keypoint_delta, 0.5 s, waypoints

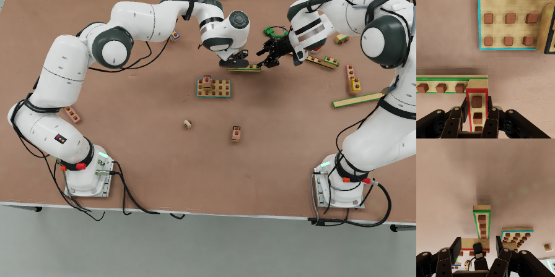R 228 1050 792, -70 71 1, -2 0 -100, 59. L 103 1072 806, 1 97 25, -100 0 3, 32. Camera 1138, -1 93 36, 100 1 0

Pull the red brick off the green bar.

R483519497500499495499499504 L499518498532499501468499503
